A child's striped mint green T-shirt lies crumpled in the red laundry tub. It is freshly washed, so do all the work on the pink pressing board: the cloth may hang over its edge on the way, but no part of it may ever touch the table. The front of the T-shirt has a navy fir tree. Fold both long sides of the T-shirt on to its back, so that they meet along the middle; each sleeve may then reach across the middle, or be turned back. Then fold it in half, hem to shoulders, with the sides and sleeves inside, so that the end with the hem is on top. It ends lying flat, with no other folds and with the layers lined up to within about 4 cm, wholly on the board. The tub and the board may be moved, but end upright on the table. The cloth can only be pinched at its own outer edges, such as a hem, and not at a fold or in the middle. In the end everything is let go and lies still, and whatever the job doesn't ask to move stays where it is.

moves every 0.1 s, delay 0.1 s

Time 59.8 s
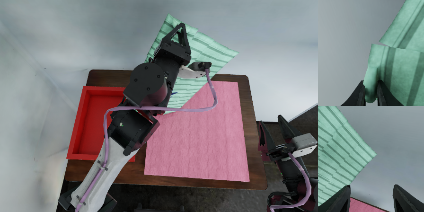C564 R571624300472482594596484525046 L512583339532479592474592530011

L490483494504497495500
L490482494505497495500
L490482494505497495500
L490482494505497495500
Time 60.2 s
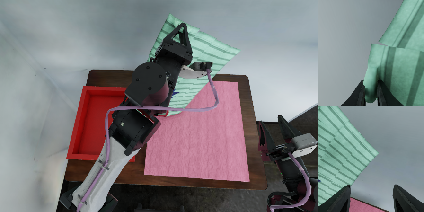C564 R571624300472482594596484525046 L512584339532480593473592529011

L491482494505498495500
L492483494505499495500
L493485494504499496500
L495488495503500497500
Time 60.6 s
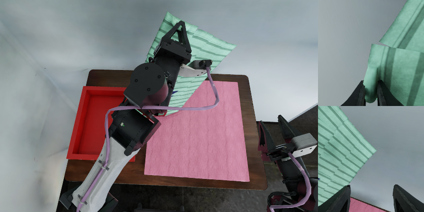C564 R571624300472483594596485525046 L510581339529476593475592531011

L496491495
L498495497
hold
hold
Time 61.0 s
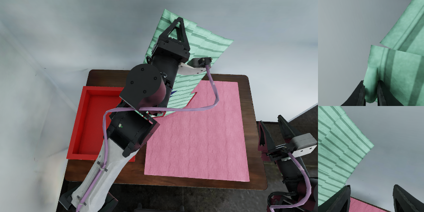C564 R571624300472483595596485525046 L509579337529474592477591533011

hold
hold
hold
hold
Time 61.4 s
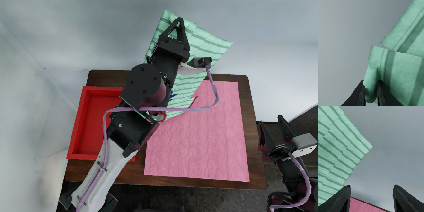C564 R571624300472483595596485525046 L509579337529474592477591533011

hold
hold
hold
hold
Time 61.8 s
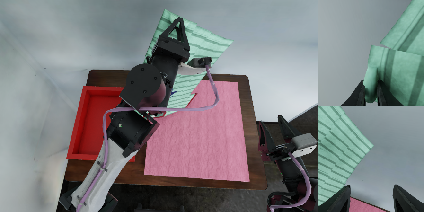C564 R571624300473483595596485525046 L509579338529474592477592533011

hold
hold
hold
hold
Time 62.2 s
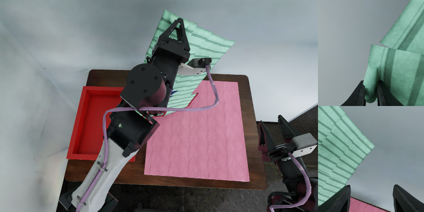C564 R571624300473483595596485525046 L509579338529475592477592532011

hold
hold
hold
hold
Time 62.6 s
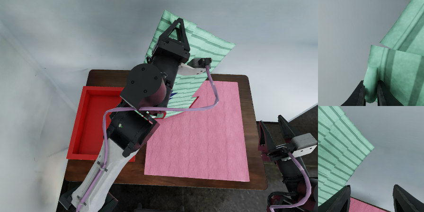C564 R571624300473483595596485525046 L509579338529475592477592532011

hold
hold
hold
hold
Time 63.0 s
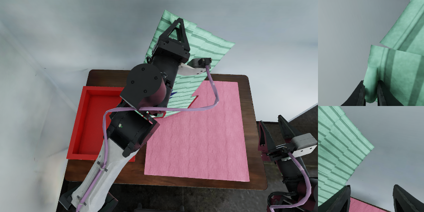C564 R571624300473483595596485525046 L509579338529475592477592532011

hold
hold
hold
hold
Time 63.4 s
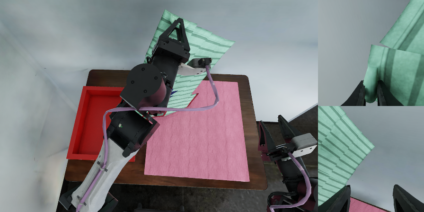C564 R571624300473483595596485525046 L509579338529475592477592532011

hold
hold
hold
hold
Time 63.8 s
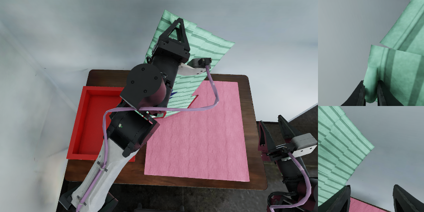C564 R571624300473483595596485525046 L509579338529475592477592532011

hold
hold
hold
hold
hold
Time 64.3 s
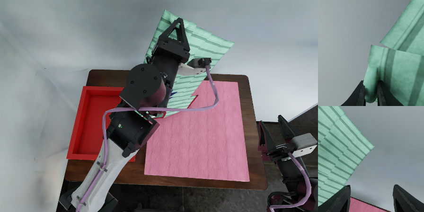C564 R571624300473483595596485525046 L509579337529475592477592532011

hold
hold
hold
hold
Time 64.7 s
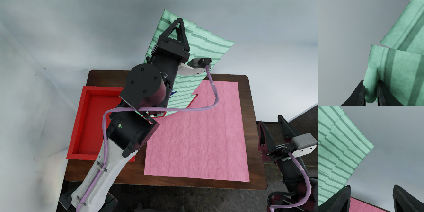C564 R571624300473483595596485525046 L509579337529475592477592532011

hold
hold
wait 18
R495497514500499494500
R490493527500498487500
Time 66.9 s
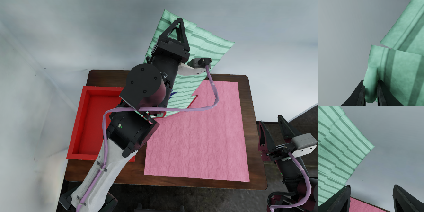C564 R571624300473483595596484525046 L509579337529475592477592532011

R489490527501498486500
R489490531501499483500
R488490532501500480500
R487484523503499482500
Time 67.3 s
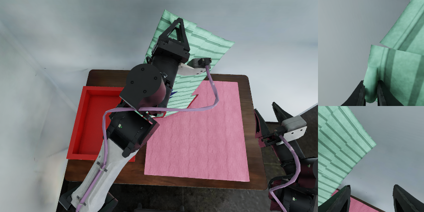C564 R568624312467490594592472529046 L509579337529475592477592532011

R488485526504500480500
R488490530502500479500
R489491525502500483500
R489492528502500481500
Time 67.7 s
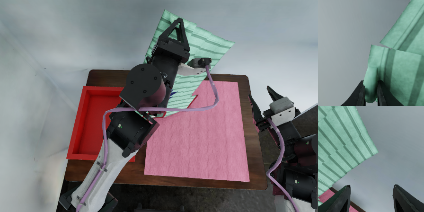C564 R565620322464494593584455530046 L509579337529475592477592532011

R488492529501500479500
R489489523502500483500
R489492522501500483500
R491496520500500484500
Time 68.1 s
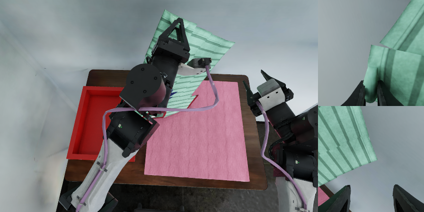C564 R563619330463500593576442530046 L509579337529475592477592532011

R490492522501499484500
R492496516501499488500
R493499512500499489500
R492497510500499490500
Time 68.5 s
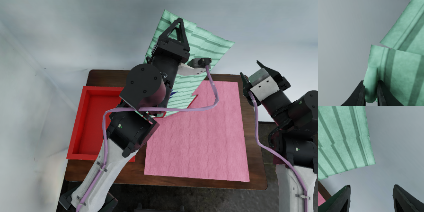C564 R561618336463504593568433530046 L509579337529475592477592532011

R491493511501499491500
R491495509501499492500
R493497508501499493500
R493497508500499493500
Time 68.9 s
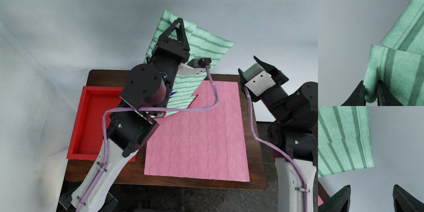C564 R560618340464508593562427530046 L509579337529475592477592532011

R493495509501499494500
R492495508501498494500
R493496505501498496500
R495497502500498497500
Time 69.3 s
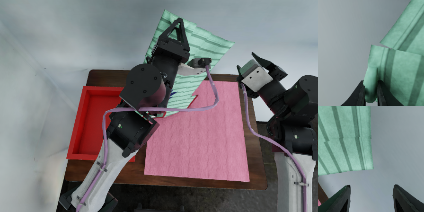C564 R560617342464509593558424530046 L509579337529475592477592532011

R495497500
R495496500
R495496500
R495495500
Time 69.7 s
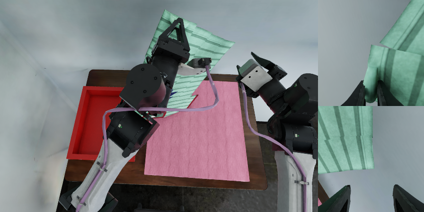C564 R560617342464511593557424531046 L509579337529475592477592532011

R495496500
R496497500
R497500500
hold
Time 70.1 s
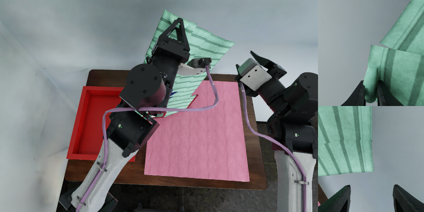C564 R559616343463510592556423531046 L509579337529475592477592532011

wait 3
R495502511505495501500
R490505523510491502500
R485507532512488503500
R484509533511488503500
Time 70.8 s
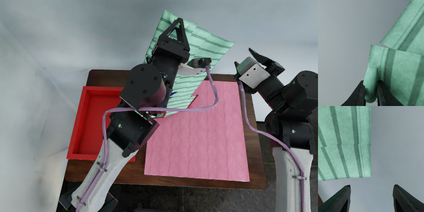C564 R557618348458505591555421529046 L509579337529475592477592532011

R484503527510489504500
R487495515510492503500
R489488509509494503500
R490486506507496502500
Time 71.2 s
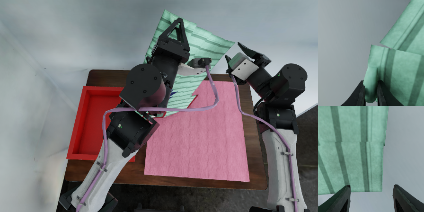C564 R553621356451499587554421529046 L509579337529475592477592532011

R491488507505497502500
R493491508504498502500
R494494508503498502500
R496495508502499502500
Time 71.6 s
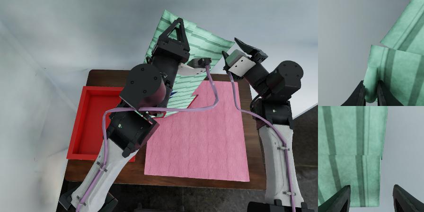C564 R551620359449495586553420527046 L509579337529475592477592532011

R496495508
R496494506
R497495503
R499496502
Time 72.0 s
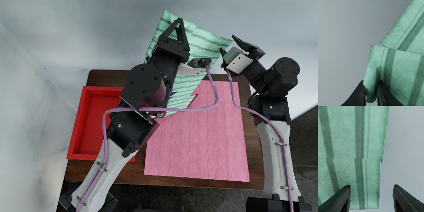C564 R549619361448494585553419527046 L509579337529475592477592532011

R501497501
R501497501
R501497501
R501497501
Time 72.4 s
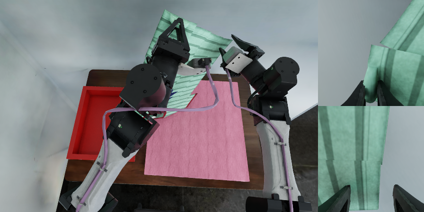C564 R549619361448494585553419527046 L509579337529475592477592532011

R501497501
R501498501
R501498501
hold
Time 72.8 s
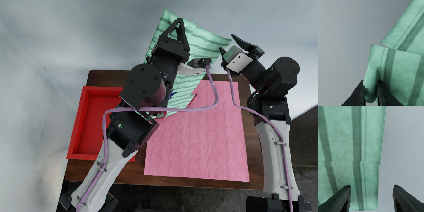C564 R549619361448494585554420527046 L509579337529475592477592532011

hold
hold
hold
R501500500500500500460
